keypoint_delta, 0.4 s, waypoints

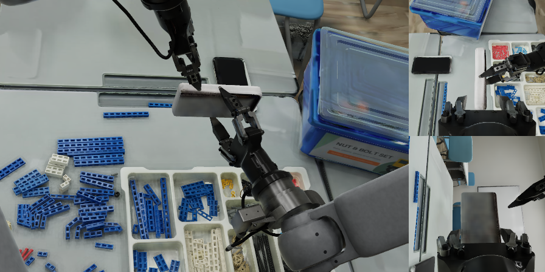R 178 680 580, -48 2 88, 0 -100 2, 72. L 123 606 577, 43 90 6, 15 0 -99, 56. Camera 864, 18 79 59, 98 -22 0

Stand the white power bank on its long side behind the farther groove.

R498496502501455503501537499 L535549509499501495500500504
